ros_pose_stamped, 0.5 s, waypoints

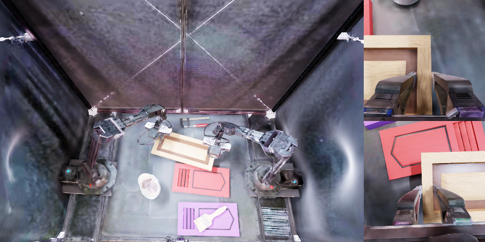R 117 -181 72, -53 14 -84, 28 96 -1, 24. L 207 143 66, -54 15 -83, 28 96 -1, 24. Camera -217 4 1241, 43 0 -90, 1 -100 1
right_pose: {position: {x: 0.1170, y: -0.1809, z: 0.0717}, orientation: {x: -0.138, y: -0.949, z: -0.034, w: 0.283}}
right_gripper: {position: 0.0240}
left_pose: {position: {x: 0.2075, y: 0.1428, z: 0.0658}, orientation: {x: -0.140, y: -0.946, z: -0.035, w: 0.290}}
left_gripper: {position: 0.0238}

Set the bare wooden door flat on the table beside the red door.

right_pose: {position: {x: 0.1766, y: -0.1884, z: 0.0505}, orientation: {x: -0.065, y: -0.962, z: -0.016, w: 0.264}}
right_gripper: {position: 0.0000}
left_pose: {position: {x: 0.2180, y: 0.1457, z: 0.0506}, orientation: {x: -0.066, y: -0.960, z: -0.018, w: 0.271}}
left_gripper: {position: 0.0000}
